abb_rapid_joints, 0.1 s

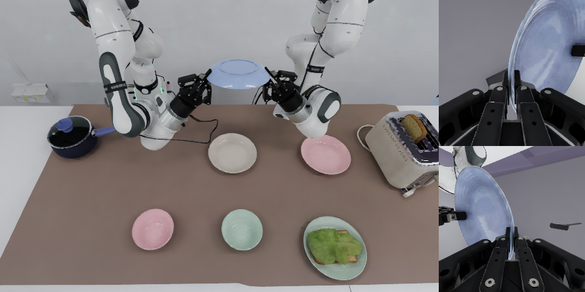R joints -12 18 26 -128 111 56 114, 419 -59 385, -25 65 72, -10 -75 65, 8. L joints -2 7 -10 -142 -117 52 -110, 405 117 384, -11 -67 73, 25 -73 -63, 8. Camera 1054 -38 886, -59 1 -81, 1 100 1
T_ROB_R: MoveAbsJ [-12.0,17.8,25.9,-128.4,110.7,56.1,113.9], vmax, fine, tool0;
T_ROB_R: g_MoveTo 7.8;
T_ROB_L: MoveAbsJ [-1.8,7.0,-10.4,-141.9,-116.7,51.5,-110.4], vmax, fine, tool0;
T_ROB_L: g_MoveTo 7.7;

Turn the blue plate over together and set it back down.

T_ROB_R: MoveAbsJ [-13.9,9.4,28.9,-139.9,123.8,58.9,126.0], vmax, fine, tool0;
T_ROB_R: g_MoveTo 0.0;
T_ROB_L: MoveAbsJ [-2.3,-1.9,-12.8,-152.6,-129.2,56.3,-124.4], vmax, fine, tool0;
T_ROB_L: g_MoveTo 0.4;
